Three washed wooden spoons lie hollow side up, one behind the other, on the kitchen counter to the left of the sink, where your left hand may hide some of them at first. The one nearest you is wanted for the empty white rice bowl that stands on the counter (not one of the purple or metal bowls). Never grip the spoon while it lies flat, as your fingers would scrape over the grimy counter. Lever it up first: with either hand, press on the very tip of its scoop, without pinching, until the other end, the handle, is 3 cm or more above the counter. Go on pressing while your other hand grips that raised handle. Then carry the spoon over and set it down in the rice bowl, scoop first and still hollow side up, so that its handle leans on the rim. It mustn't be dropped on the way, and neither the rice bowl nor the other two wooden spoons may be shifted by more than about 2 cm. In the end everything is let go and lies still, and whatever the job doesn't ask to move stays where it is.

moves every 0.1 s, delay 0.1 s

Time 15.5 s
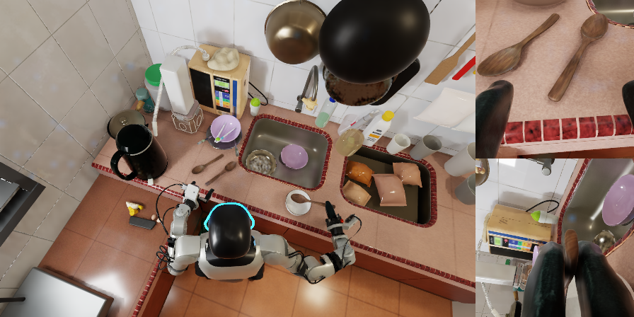C563 R597754332490511599529595492005e568740267 L466766355538538584591499459072e445759274

R504501493
R505501493
R504501493497502499496
R505501493497502499496
R505500493497502499496
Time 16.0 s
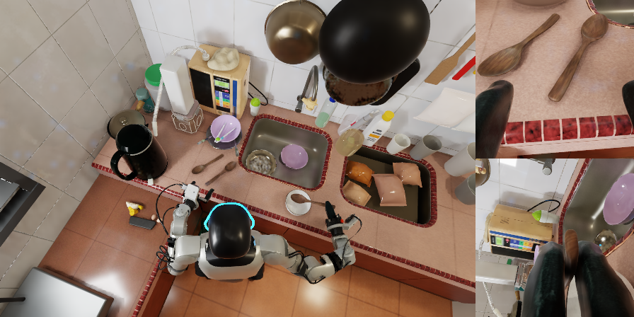C563 R596754332490511599528596492005e568740267 L466766355538538584591499459072e445759274

R505500493497501499496
R505500493497501499496
R505501493497501499496
R505502493497501499496
R505502493497502499496
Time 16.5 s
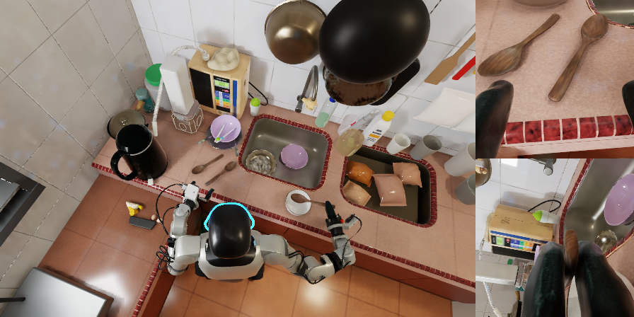C563 R596753332489510599528596493005e568740267 L466766355538538584591499459072e445759274

R505502493496502499496
R505501493497502499496
R505500493497501499496
R504500493
R504501493497501499496
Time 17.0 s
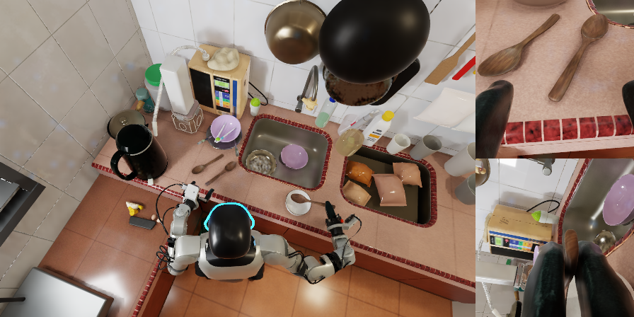C563 R596753332490511599529595492005e568740267 L466766355538538584591499459072e445759274

R504502493497502500496
R504502493497502500496
R505501493497501500496
R505500493
R504501493497501499496
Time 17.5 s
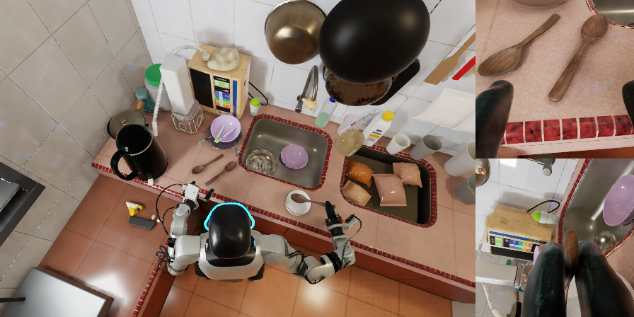C563 R597753332490510599528596493005e568740267 L466766355538538584591499459072e445759274

R504503493496502499496
R504502493497502499496
R505501493497502499496
R504500493
R504500493
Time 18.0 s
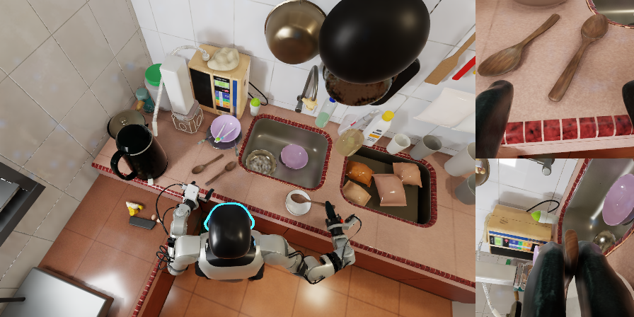C563 R596754332490511599529595492005e568740267 L466766355538538584591499459072e445759274

R505500493
R505501493
R505501492497501500496
R503504494494501492496
R500508496491500485496
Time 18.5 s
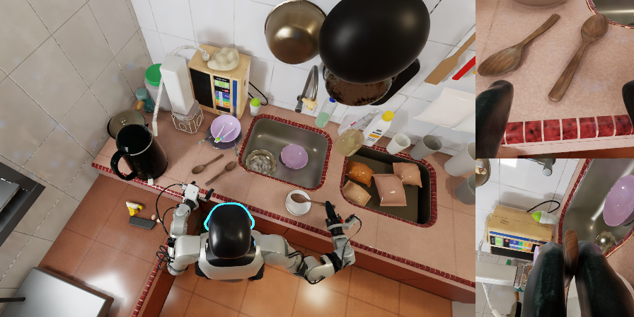C563 R596753332490511599530595492005e567741266 L466766355538538584591499459072e445759274

R498512498489500481496
R499512498489500482496
R500512497491500485496
R502509495492501489496
R503510494493501493496
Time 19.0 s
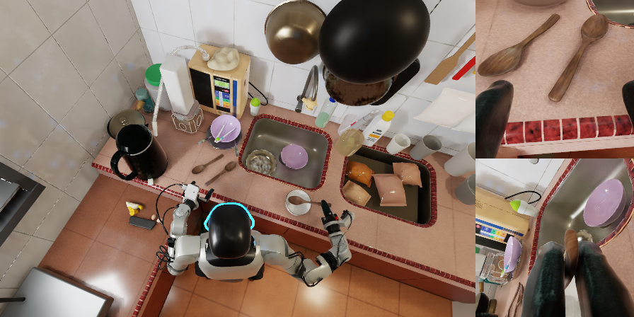C563 R593757334491521597550585486005e565743265 L466766355538538584591499459072e445759274

R503510494494502495496
R503512494495502496496
R502511494495502496496
R504508493495501497496
R505505492496501498496
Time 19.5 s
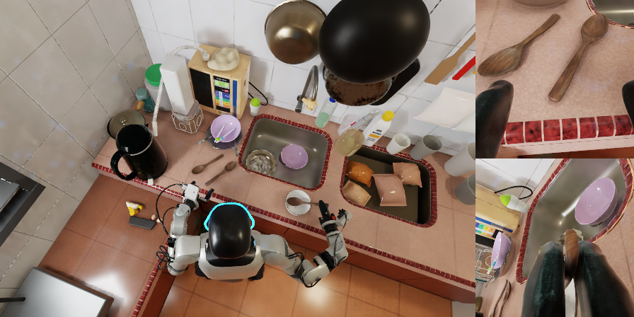C563 R592760335492524597554582484005e564744264 L466766355538538584591499459072e445759274

R506504492496502498496
R506504492496502498496
R506503492496502499496
R506504492496502499496
R506503492496502499496
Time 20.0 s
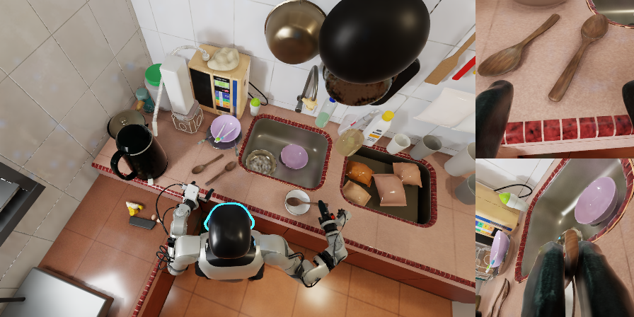C563 R592760335492524597555582484005e564744264 L466766355538538584591499459072e445759274

R506503492496502499496
R506504492496502499496
R506503492496502499496
R506503492496502499496
R506503492496502499496
R506503492496502499496
R506503492496502499496
R505502494498502499496
R505501494
R505501494
R504501495
R504501495
R504501495498501499529
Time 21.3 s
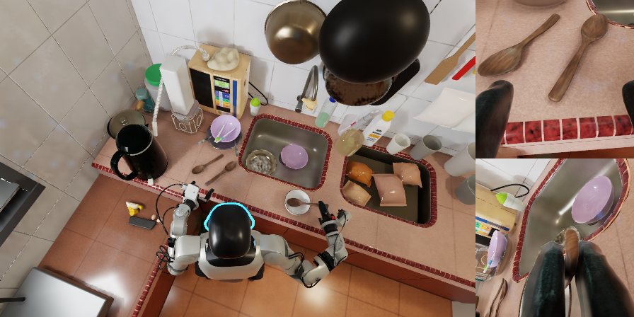C563 R592760334492525597555582483008e564744264 L466766355538538584591499459072e445759274

R505502494498501499529
R505502494498501499521
R505502494497501499505
R505502495497502499500
R505502495497502499500
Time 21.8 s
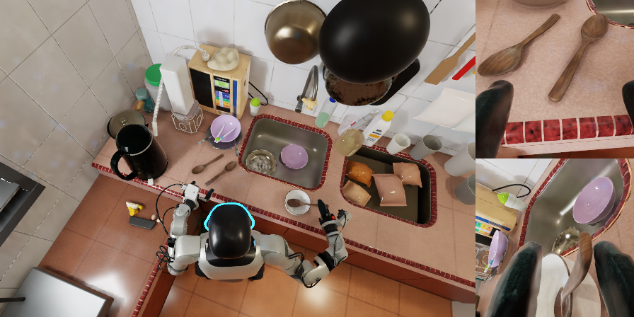C563 R593760334493525597555582483033e564743264 L466766355538538584591499459072e445759274

R504502494497501499500
R504499488498501500540
R504497481498501500540
R505492472499501499527
R504489470499501499508
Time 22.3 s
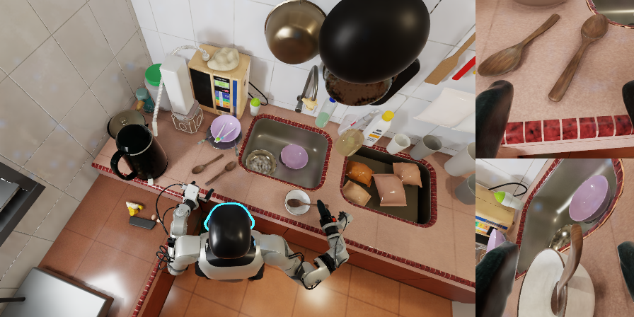C563 R593760330493526596555581482072e564742261 L466766355538538584591499459072e445759274

R504491476
R503490480
R504491481
R504491481
R504492483
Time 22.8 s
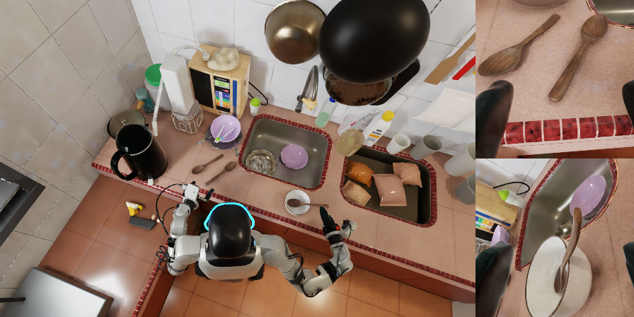C563 R594756321493526596555581482072e563739256 L466766355538538584591499459072e445759274

R504493487
R504492485
R504489483
R504490485
R503493491
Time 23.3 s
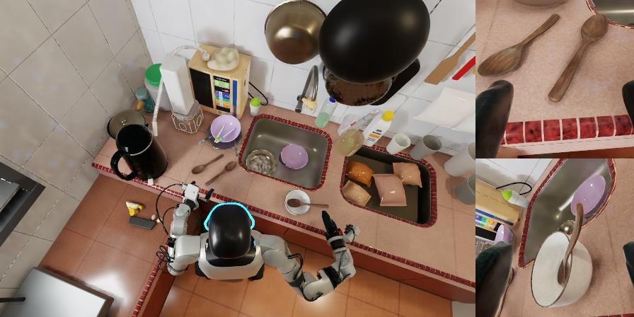C563 R594753317493526596555582482072e563737253 L466766355538538584591499459072e445759274

R503497494
R504499495
R504499494
R504500494
R504500494
R504500494
R504500494
R504500494
R504500494
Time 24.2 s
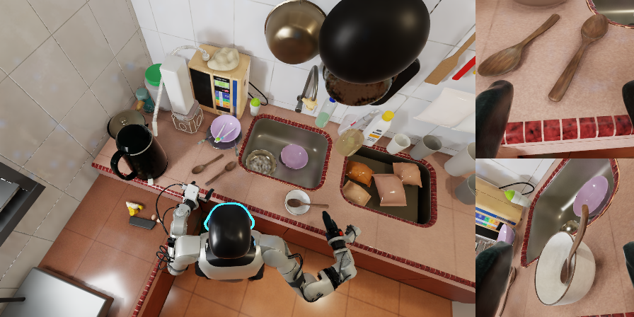C563 R594752317493526596555581482072e563736253 L466766355538538584591499459072e445759274

R504500495
R503500497
R501500498
hold
hold
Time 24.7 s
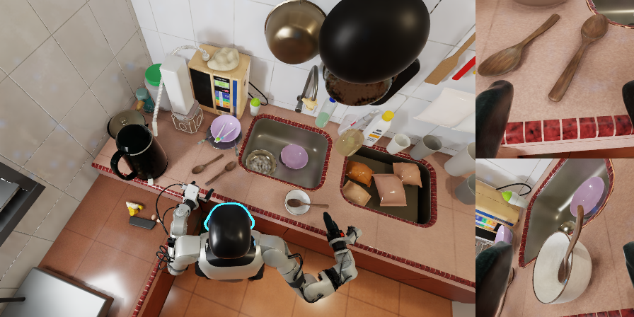C563 R595752316494526596555581481072e563736252 L466766355538538584591499459072e445759274

hold
hold
hold
hold
hold
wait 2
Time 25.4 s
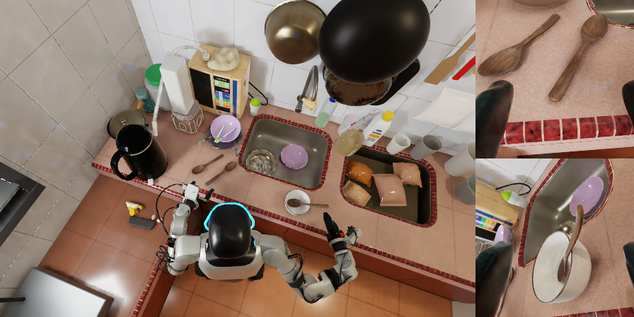C563 R595752316494527596556581481072e563736252 L466766355538538584591499459072e445759274

hold
hold
hold
hold
hold
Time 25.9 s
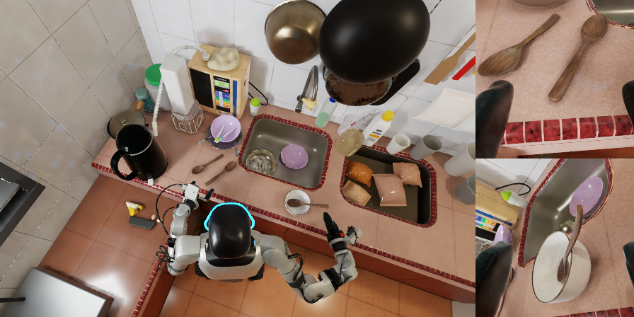C563 R595752316494527596555581481072e563736252 L466766355538538584591499459072e445759274

hold
hold
hold
hold
hold
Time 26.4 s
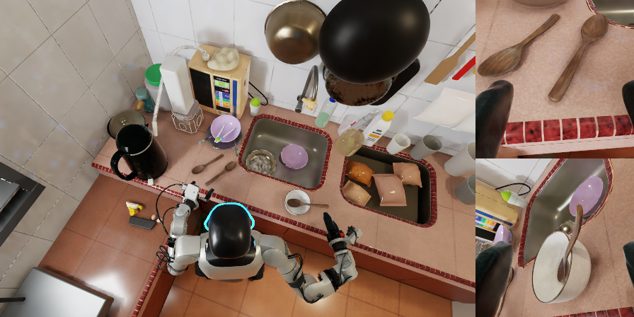C563 R595752316494527596555581481072e563736252 L466766355538538584591499459072e445759274

done
